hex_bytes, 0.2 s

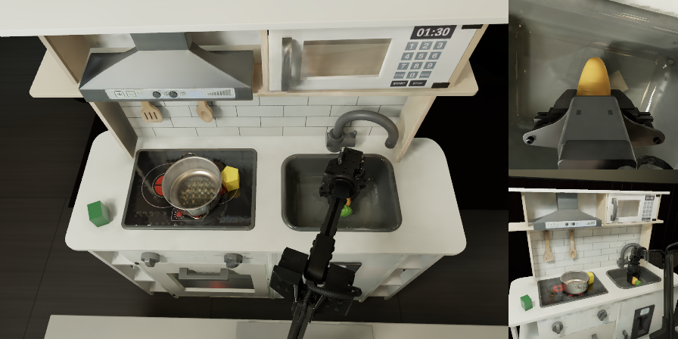R 143 748 356, 2 100 2, 98 -2 17, 35. Camera 724, -5 87 50, 100 6 0

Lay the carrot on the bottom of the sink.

7FE80E8487FB8058169B5
